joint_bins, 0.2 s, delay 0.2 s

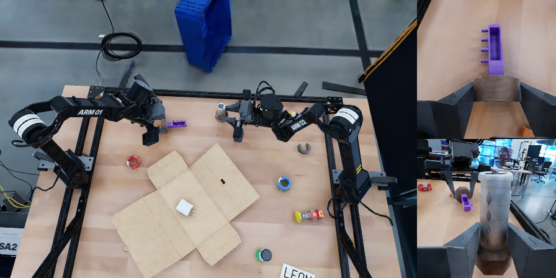R joints -38 125 48 66 -28 -12, 263 -26 71, 20 96 -18, 98 -18 11, 28. L joints 51 94 40 -5 24 35, 222 189 25, 10 -60 -80, -99 -16 0, 46. Camera -224 7 992, 38 1 -92, 5 -100 1

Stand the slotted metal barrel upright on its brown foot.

128 136 129 135 128 131 0 128 128 128 128 128 128 0
